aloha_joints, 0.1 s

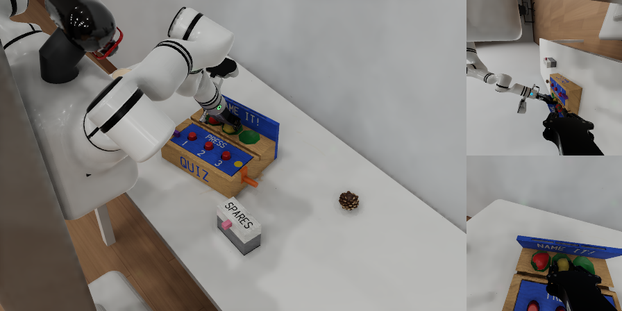R joints 109 113 -19 58 78 -25 -81, 441 63 91, 50 17 -85, 31 -95 -1, 32. L joints 9 -88 103 43 38 89 53, 245 250 162, 54 -81 -23, 1 29 -96, 17. Camera -260 -773 1032, 46 55 -70, 76 -65 0
[0.151, -1.544, 1.802, 0.752, 0.670, 1.547, 0.932, 0.27, 1.900, 1.972, -0.338, 1.016, 1.367, -0.429, -1.409, 0.52]

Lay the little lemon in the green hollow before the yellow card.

[0.151, -1.544, 1.802, 0.752, 0.670, 1.547, 0.932, 0.29, 1.983, 1.835, -0.318, 1.201, 1.321, -0.441, -1.346, 0.00]
